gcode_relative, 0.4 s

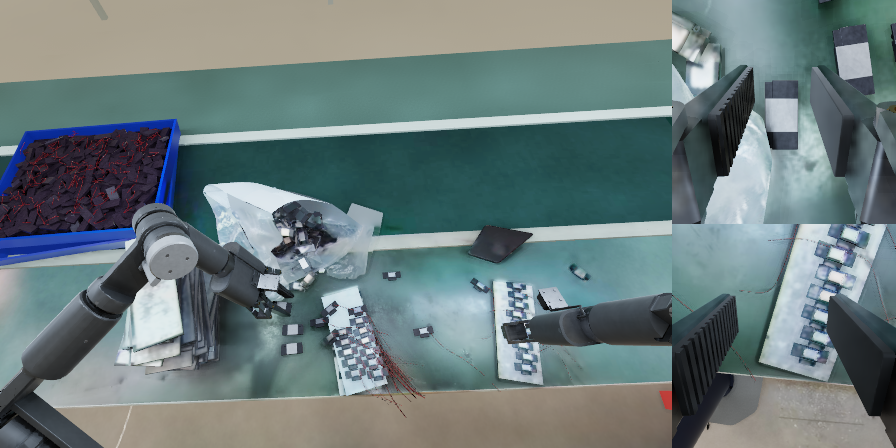R 461 -276 115, 21 3 -98, 17 -98 0, 49. L 525 158 32, -3 -37 -93, -100 9 0, 31. Camera 297 8 753, 50 6 -86, 3 -100 -5

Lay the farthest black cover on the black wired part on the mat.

T1 G91 G1 X0.0 Y0.0 Z0.0 A0.0 B0.0 C0.0 S50.4
T2 G91 G1 X1.0 Y-2.5 Z-11.7 A0.1 B0.4 C0.1 S16.3
